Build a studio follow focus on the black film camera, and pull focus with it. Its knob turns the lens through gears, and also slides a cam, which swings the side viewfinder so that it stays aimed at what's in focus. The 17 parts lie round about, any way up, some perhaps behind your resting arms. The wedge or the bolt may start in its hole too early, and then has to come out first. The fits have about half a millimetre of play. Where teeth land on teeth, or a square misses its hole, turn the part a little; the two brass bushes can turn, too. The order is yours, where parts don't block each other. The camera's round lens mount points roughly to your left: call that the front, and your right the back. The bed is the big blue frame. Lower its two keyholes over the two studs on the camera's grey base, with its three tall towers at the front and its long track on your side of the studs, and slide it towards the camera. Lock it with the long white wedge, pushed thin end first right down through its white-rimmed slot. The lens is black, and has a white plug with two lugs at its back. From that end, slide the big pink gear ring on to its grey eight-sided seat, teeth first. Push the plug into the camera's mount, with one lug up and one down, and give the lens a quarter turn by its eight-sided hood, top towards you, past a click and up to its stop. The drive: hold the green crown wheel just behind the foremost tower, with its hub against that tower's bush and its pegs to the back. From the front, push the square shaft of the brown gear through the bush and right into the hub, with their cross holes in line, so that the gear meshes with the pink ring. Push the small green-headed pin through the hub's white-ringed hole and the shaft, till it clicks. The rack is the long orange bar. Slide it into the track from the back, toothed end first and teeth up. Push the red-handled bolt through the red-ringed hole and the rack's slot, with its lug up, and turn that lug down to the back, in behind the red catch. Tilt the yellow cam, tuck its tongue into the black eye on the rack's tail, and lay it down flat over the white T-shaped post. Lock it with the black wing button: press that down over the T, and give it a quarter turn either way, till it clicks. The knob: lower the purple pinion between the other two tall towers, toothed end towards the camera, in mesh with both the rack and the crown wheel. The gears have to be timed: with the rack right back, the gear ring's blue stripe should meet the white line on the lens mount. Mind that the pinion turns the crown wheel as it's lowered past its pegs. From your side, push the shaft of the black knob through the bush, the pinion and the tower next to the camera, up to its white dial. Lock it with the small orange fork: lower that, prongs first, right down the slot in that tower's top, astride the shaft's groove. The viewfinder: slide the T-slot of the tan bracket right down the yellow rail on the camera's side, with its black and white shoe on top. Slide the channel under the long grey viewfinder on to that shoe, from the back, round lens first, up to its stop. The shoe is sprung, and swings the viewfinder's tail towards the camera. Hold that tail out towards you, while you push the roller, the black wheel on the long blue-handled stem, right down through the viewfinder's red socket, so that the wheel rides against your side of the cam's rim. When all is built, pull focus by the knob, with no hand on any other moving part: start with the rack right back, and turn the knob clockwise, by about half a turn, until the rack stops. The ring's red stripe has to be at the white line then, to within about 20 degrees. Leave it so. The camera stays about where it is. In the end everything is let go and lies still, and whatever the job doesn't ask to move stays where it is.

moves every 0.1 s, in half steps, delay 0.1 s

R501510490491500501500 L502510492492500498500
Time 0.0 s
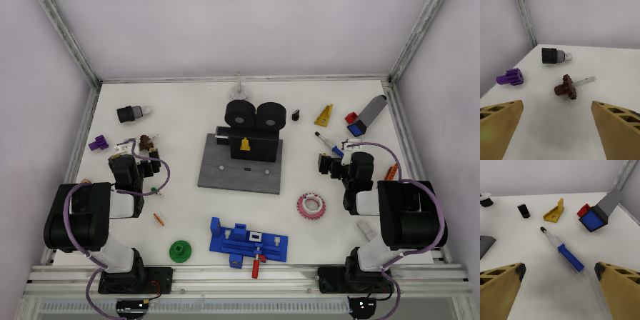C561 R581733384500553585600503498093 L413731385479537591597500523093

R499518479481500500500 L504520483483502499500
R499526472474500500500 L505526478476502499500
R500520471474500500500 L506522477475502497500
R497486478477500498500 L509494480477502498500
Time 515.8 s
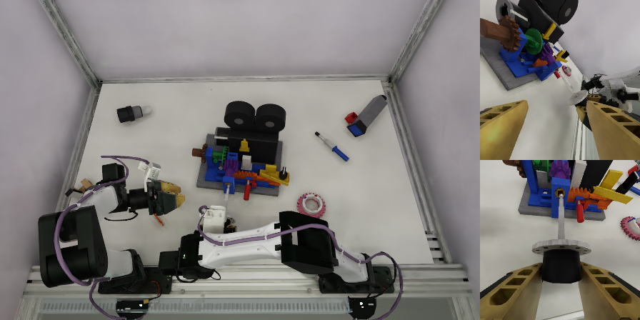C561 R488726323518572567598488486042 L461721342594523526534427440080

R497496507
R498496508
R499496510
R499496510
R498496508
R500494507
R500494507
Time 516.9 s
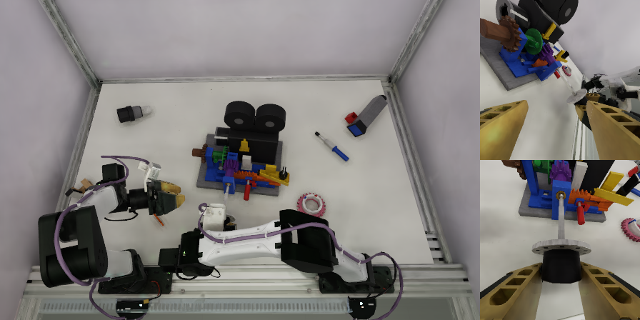C561 R488726324519572567598488486042 L461721342594523526534427440080

R498496494
R500496493
R500496493
R500496493
R501498494
hold
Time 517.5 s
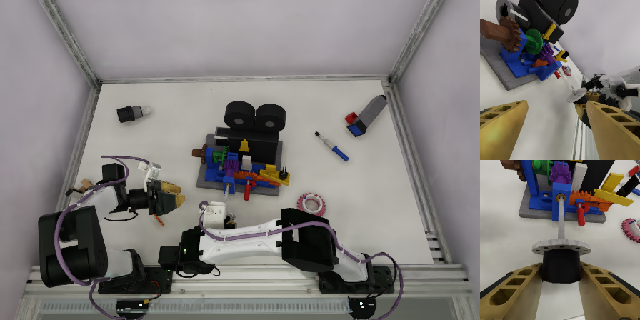C561 R488726325518572567598488486042 L461721342594523525534427440080

hold
R499500503
R497502507500498500490
R497502514
R496504517
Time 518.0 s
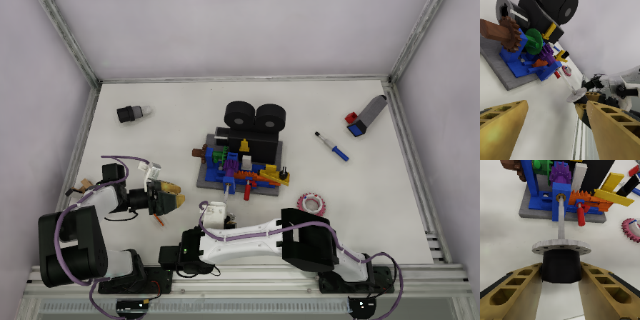C561 R488726325518572567598489486042 L461721342594523526534427440080

R496504517
R497504521
R495506522
R497506521
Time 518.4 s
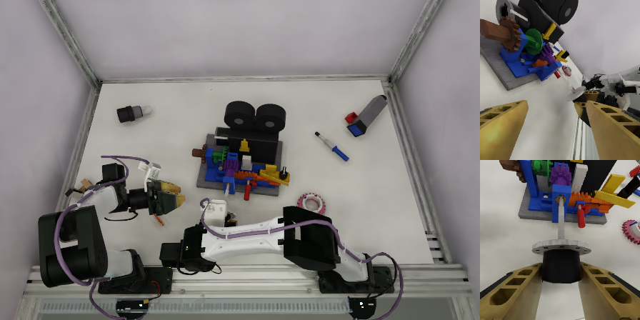C561 R489726326518572567598489486042 L461721342594523526534427440080

R497506521
R499506517
R497504514
R496504512
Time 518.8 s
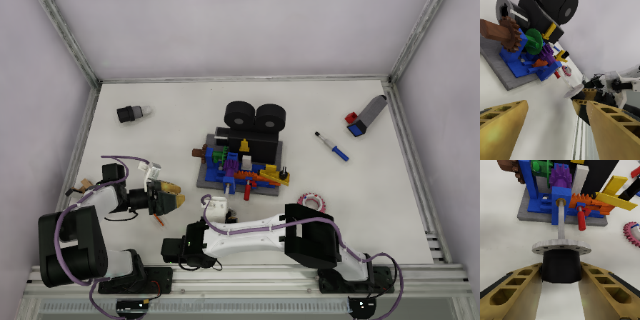C561 R489726328517573566598488487042 L461721342594523526534427440080

R497504509
R497504509
R497504509
R497504509
R495504508
R496504505
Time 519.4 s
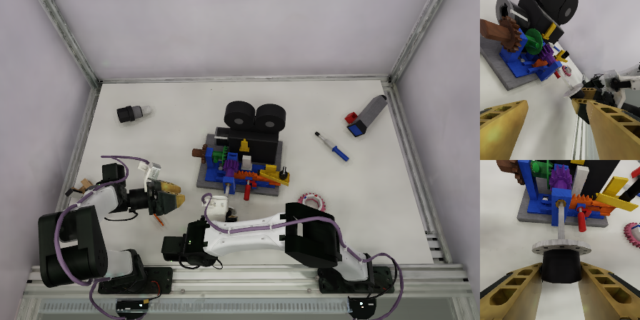C561 R489726329517573567598489486042 L461721342594523525534427440080

R497504502
R497504499
R497502499
R497502499
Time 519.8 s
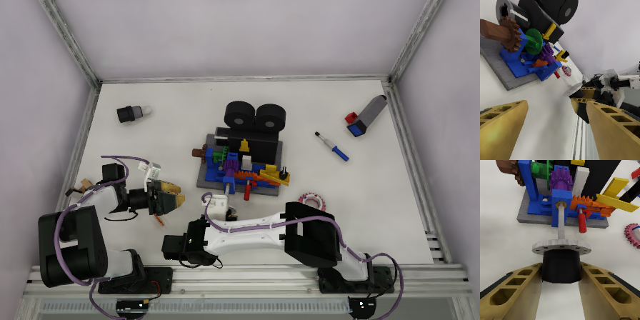C561 R489726330517572567598489487042 L461721342594523525534427440080

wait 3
R498502501
R496502505
R497502509
R497502514
R498502518
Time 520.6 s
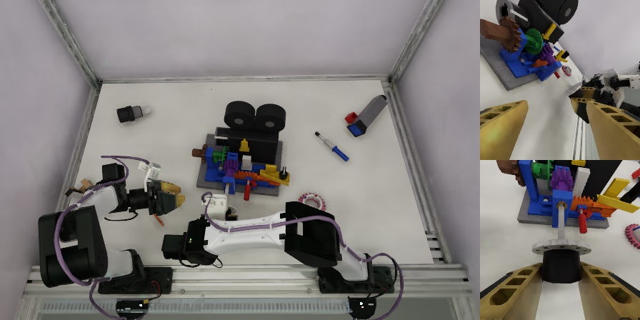C561 R489726330517572567598489487042 L461721342594523525534427440080

R498502518
R500502514
R502502513499502503490
R500502514
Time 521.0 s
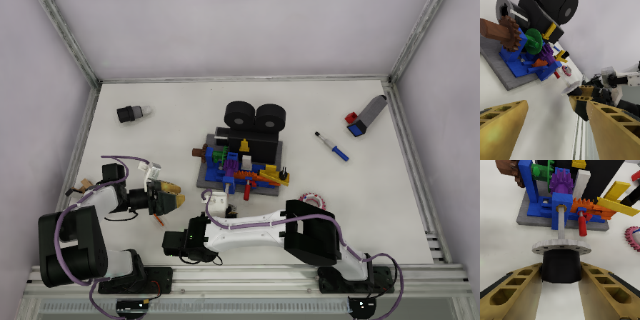C561 R489726332518572567598488487042 L461721342594523525534427440080

R498502508
hold
hold
hold
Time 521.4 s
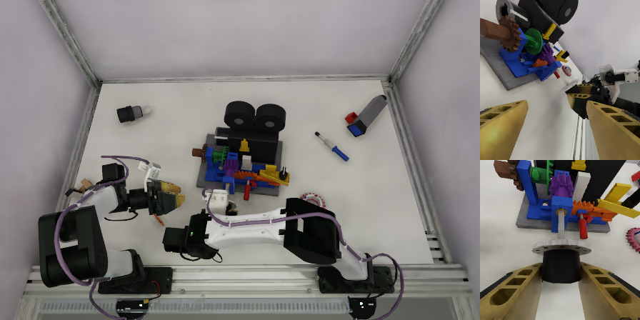C561 R489726334518571568598489486042 L461721342594523525534427440080

R490500499499500510490
R479500501501500521490
R471500502502500529490
R462500503501500535490
R462498503503500546490
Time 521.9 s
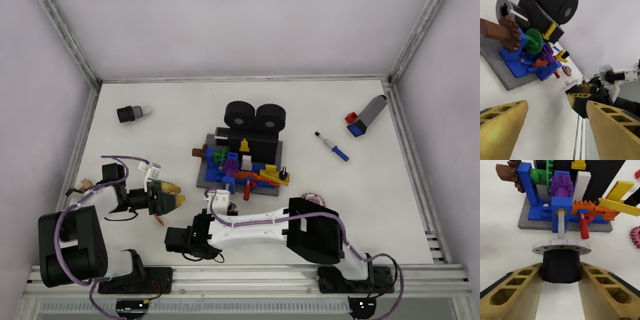C561 R489726334514572568599493486042 L461721342594523525534427440080

R462494503504500557490
R461492502505500566490
R459488503504500569490
R459486503505498571490
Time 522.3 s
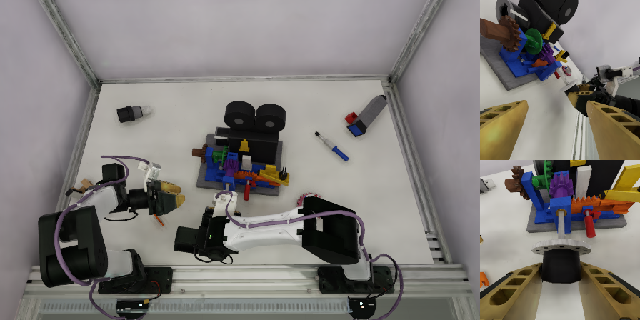C561 R488727334499571571598515486042 L461721342594523525534427440080

R461482502505498571490
R463480502504498569490
R463478502504498569490
R475486502503498556490
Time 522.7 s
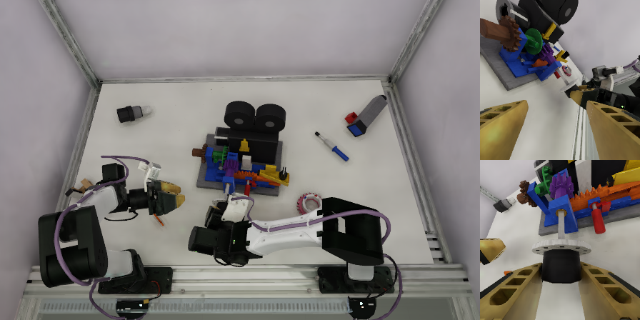C561 R488727334480565573590542488042 L461721342594523525534427440080

R484492501500496540490
R491496501499496527490
R493498507498498518490
R496500512496498512490
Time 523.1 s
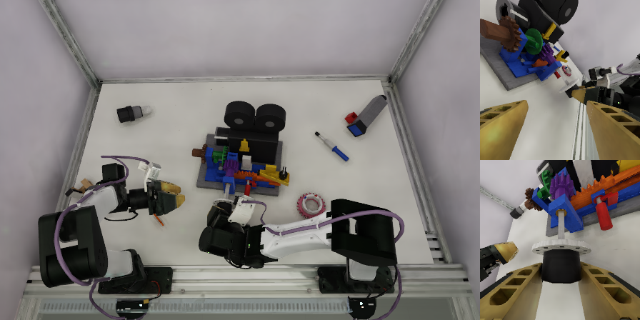C561 R488726334469559575582556490042 L461721342594523525534427440080

R495500515497500509490
R496500517497498507490
R498502516496498505490
R498502511496498505490
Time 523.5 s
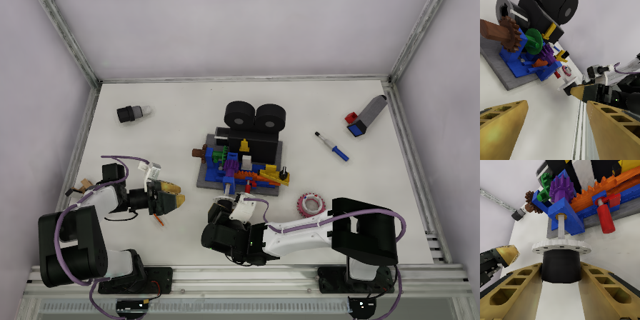C561 R488726336468558575581558490042 L461721342594523525534427440080

R499502510496500505490
R498502508
R500502507
R499502506
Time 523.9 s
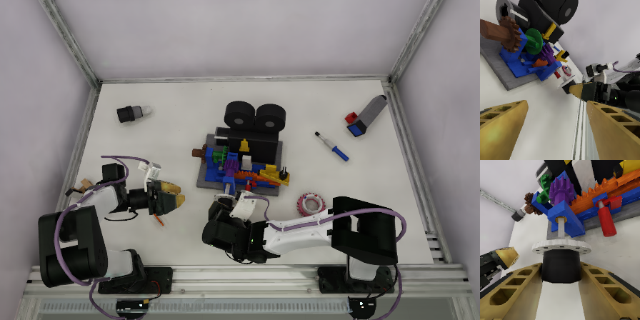C561 R488726338468558575580558489042 L461721342594523525534427440080

R499502503
R499502503
R499502503
hold
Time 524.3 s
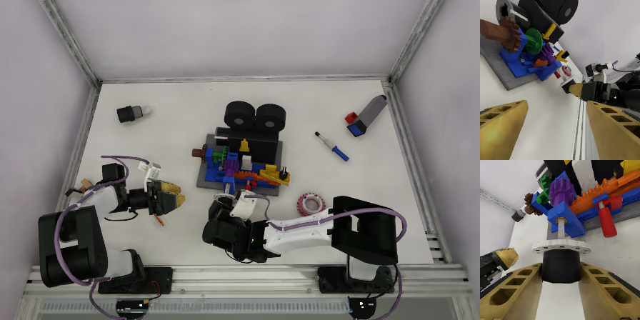C561 R488726338467558575580559489042 L461721342594523525534427440080

hold
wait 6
R497502502
R496502505500496500490
R496502512
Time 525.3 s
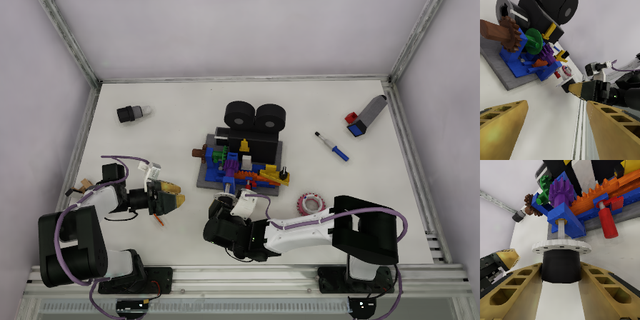C561 R488726339467558574579560489042 L461721342594523525534427440080

R496502517
R496502512
R498502511
R498502511
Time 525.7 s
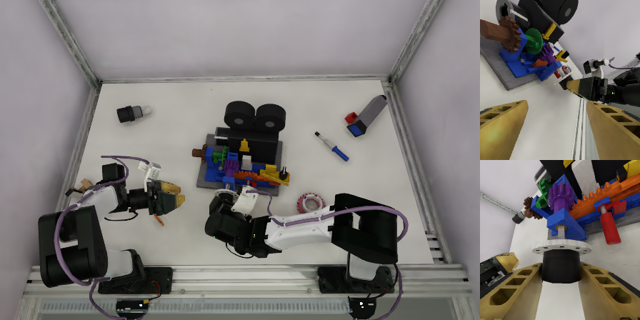C561 R488726341466558574579560489042 L461721342594523525534427440080

R498502511
R499502510499498498490
R501504509
R501504509
